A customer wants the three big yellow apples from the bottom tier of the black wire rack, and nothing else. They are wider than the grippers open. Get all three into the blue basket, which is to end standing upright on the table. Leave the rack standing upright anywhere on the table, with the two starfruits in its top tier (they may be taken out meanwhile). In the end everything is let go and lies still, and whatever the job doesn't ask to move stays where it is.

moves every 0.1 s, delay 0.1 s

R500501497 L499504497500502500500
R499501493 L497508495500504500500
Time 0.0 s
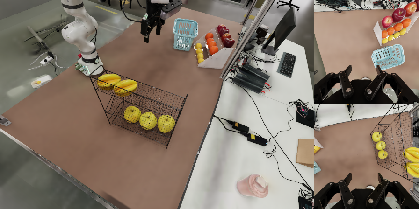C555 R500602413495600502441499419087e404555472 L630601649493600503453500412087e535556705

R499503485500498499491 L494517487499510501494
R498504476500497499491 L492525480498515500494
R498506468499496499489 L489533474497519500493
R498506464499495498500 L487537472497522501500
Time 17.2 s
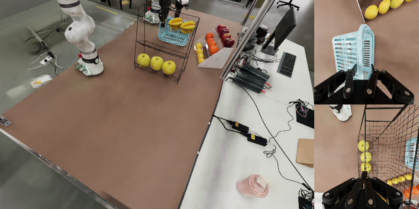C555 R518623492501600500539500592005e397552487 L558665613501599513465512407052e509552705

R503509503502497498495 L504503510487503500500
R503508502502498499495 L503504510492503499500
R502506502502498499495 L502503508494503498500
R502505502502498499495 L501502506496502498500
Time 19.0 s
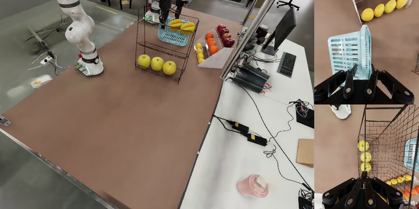C555 R519626493502600501537498593005e397552487 L559665616499600498463498407052e501551711

L498501503488499505500
R500503500 L497501505486499505500
R500505500 L497501507486500504500
R499506500 L496502506489500503500
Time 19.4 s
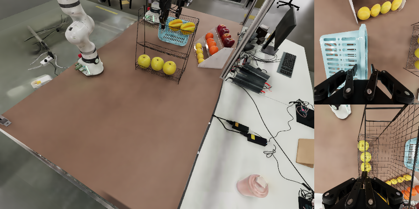C555 R519626493502600501537498593005e397552487 L559666615493599486465484408052e500551713

R499506500 L496503505493500501500
R499506500 L496504503496500500500
R499505501 L496504501
R499504501500500500530 L497503500499500500460
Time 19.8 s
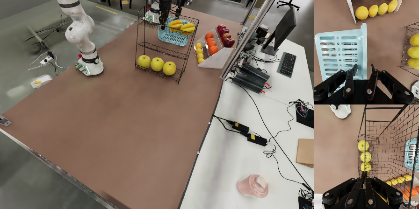C555 R519627493502600501537498593005e397552487 L558667617491597478465476409052e498551716

R499503501500500500530 L498502500500500500460
R498504500500500501528 L497502500500500500460
R495511499500500503519 L497503500500501500461
R494518499500500504510 L496504500501501500471
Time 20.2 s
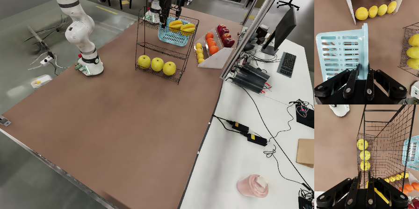C555 R520623493506600502537496593029e396552487 L559667616492597477466475409026e498551716

R494520499500500505500 L497505502501501501478
R495513499500500504500 L497504502501500501478
R496503499 L497502501501500501478
R497487498 L496496498
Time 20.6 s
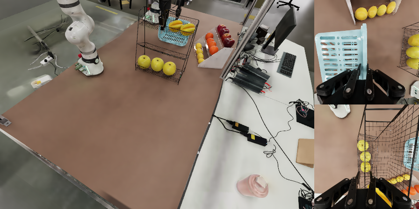C555 R519627493503600502537497593034e397552487 L559667616492597476465475410022e498551717

R495476498 L495490495
R494471494501503503500 L492484483
R493471491502506504500 L490478470
R493479487503509505507 L488478457501500501490
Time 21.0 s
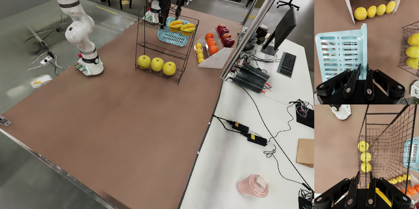C555 R518623492501600502538497592034e397552487 L557666615492597476464475410022e498551716

R494487484504511506507 L489479448
R496493484504512507505 L492483445
R497498484505513507500 L495486443502499501490
R499500484505513507500 L497488442
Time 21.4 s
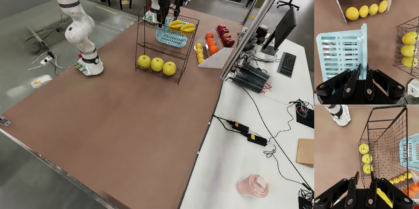C555 R515620488497600506546496589041e398552485 L553663604491597476463475411022e501551713

R499500484505514508500 L498488440
R500499488503511506500 L501489451
R500498488503511506505 L501489449
R499498488504512507505 L501488447500498500490
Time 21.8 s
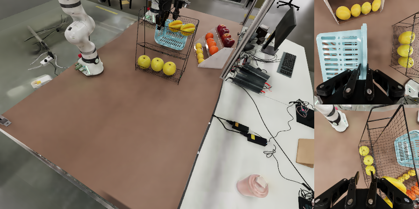C555 R514621483492599512555495583041e401553484 L549663591490597478462476411022e509552705

R498498486504513508505 L500487442
R500497487503511506500 L501488449
R501498486504511506500 L501488448
R500498487504512506500 L501488446500497500490
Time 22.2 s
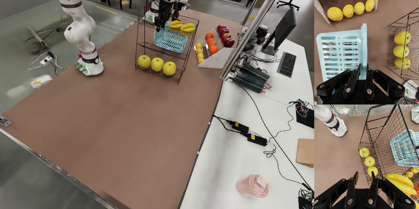C555 R513622480488598516562495578047e403554483 L547662581490597478461476411022e516553699

R499498485504513507500 L500487442500497499490
R499497487503510506500 L501487450500497500490
R499498487504511507505 L501488450500497500490
R499498486504512507505 L502488449501497500490
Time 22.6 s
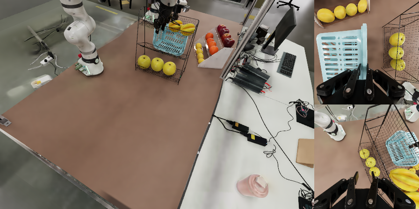C555 R512623476485596522570495571047e405554481 L545662567490597477460475412022e524557691

R499499484504513508500 L501487446501497500490
R500498487503510506500 L504487456501496500490
R501500486504512507500 L504489455501496500490
R502503485505514507500 L505490454502496500490
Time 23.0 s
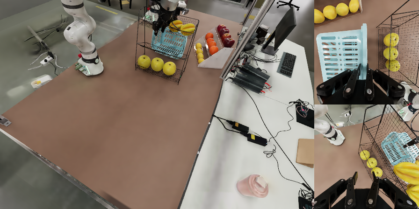C555 R511625472482595527576496565052e408555479 L542662556489597477459474412022e529561684

R502503486505513507500 L507489458502496499490
R506511484507514507500 L505491456502496499490
R510518484509516507500 L505493456502496499490
R515527485511518507505 L505494458502495499490
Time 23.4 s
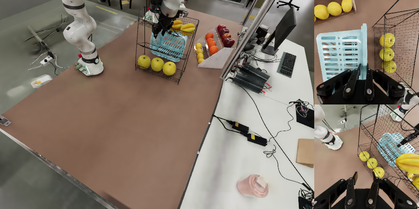C555 R511628468481591536584497554052e411557476 L539662545488597477458475413022e533567675

R520534484512518506505 L506494460501495499490
R518527488508514505500 L509493470501495499490
R521530488508514504500 L511492475501495498490
R523530490508515503500 L512491478501495498490
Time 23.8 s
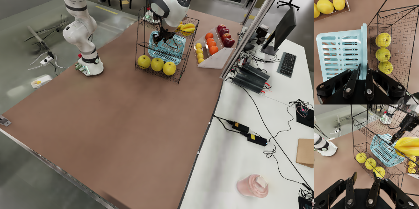C555 R514637465482586548591496542057e417559472 L536664537487597477458474413022e534573668

R520523491507513502500 L513490482501495498490
R520527489507514503500 L512490483501495498490
R521531488509515503500e522515488 L512491484502495498490
R518525490507513503500 L513491486502495498490
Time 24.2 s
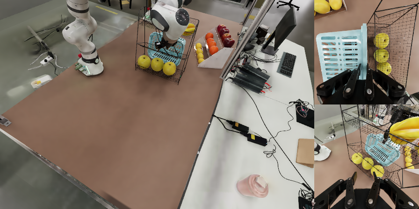C555 R519647463486580558596495529057e422563468 L535665532487597477458474413022e535576665

R519530488507514503500 L512492487501495498490
R521533489508514504500 L513492488501494498490
R519526492506512503500 L513492490501494498490
R520530490507513504506 L513493490501495498490
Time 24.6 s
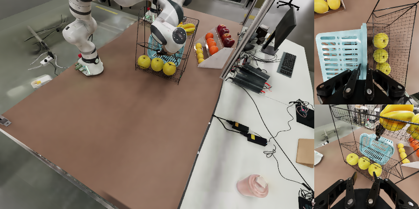C555 R523656460493574567599495516057e428567465 L534665530487597478458474413022e534578663

R521533488509514504506 L513493491501495498490
R519525489507512503500 L514493492501495498490
R519530488508513503500 L514494492501495497490
R520534489508514503500 L513495492501495498490
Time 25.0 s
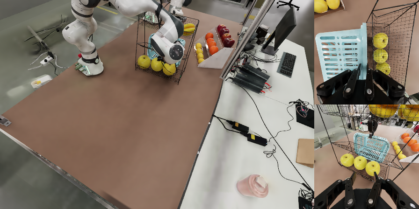C555 R527665459498568573600497505063e432571462 L534665530487597478459474413022e534578662

R517527492507511503500 L513495492501495498490
R514532497507510503500 L514496492501495498490
R513535501507510502500 L514498492501495498490
R512531502506509501500 L514498492501495498490
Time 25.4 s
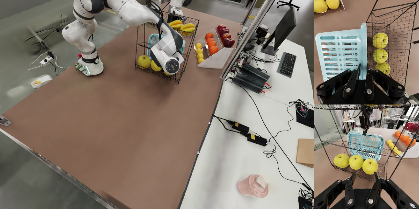C555 R531676457506562579600499493063e437577458 L533666529487597478458475413022e534579662

R509535507506508500500 L513499493501495498490
R506537511507507499500 L513501493501495498490
R504535512506507499500 L513501493501495498490
R503533511506506499500 L513503493501495498490
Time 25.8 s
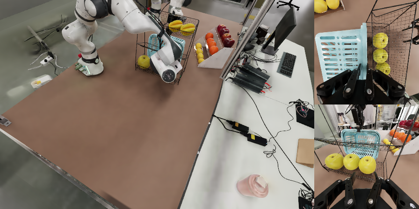C555 R534685459511557581599500486063e440581456 L533666529488597478458475413022e534579662

R503528510505505499500 L513504493501495498490
R503523508504505498500 L513504494501495498490
R502517506503504498500 L513505494501495498490
R502513505503503499500 L511506495501495498490
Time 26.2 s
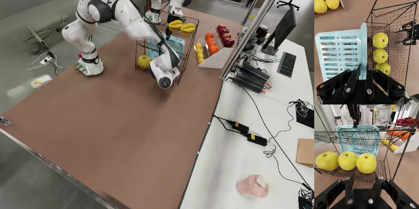C555 R534695462516553583598501481063e443585455 L533666529488597478458475413022e534579662

R501510504502503499500 L510508495501495498490
R502508503502503499500 L509509495501495498490
R501505502 L507510496501495498490
R501502501 L505512497501495499490
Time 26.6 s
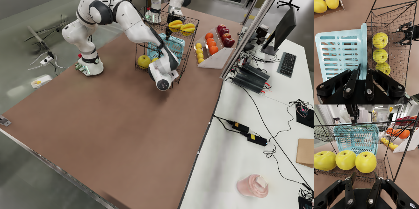C555 R535700464518551584598501478063e444587454 L532666529488597478458475413022e534579662

L505512498501494499490
L505512499501494499490
L504513500501494499490
L504513500501494499490
